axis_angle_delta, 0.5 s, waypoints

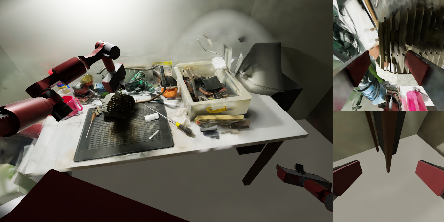R 632 -417 -88, 75 1 -66, 3 -100 1, 92. L 730 536 121, 18 1 -98, -98 -2 -18, 60. Base. Head 18 42. Camera 87 16 672, 69 25 -68, 32 -95 -3

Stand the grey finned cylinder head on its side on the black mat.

right position: 0.0 0.0 0.0; rotation: -0.52 -0.84 -0.17 0.1
left position: -0.3 0.4 -1.8; rotation: -0.45 0.87 0.19 0.5; gripper: 5.9
base: 0.0 0.0 0.0
head: -0.1 -0.1
